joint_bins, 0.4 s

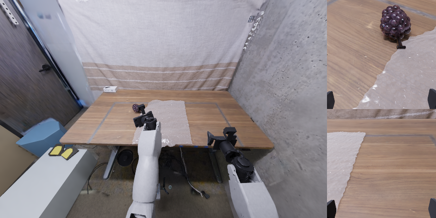R joints 16 -6 -2 131 -8 -37 -3, 521 -244 151, 98 1 -22, 0 -100 -1, 89. L joints 13 -9 -5 -98 13 43 -47, 696 217 107, 75 47 -46, 53 -85 0, 89. Torso joints -275. Base. Camera 155 61 639, 77 0 -64, 0 -100 0

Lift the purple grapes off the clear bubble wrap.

128 128 128 128 128 128 128 252 128 128 128 128 128 128 128 252 128 143 131 128
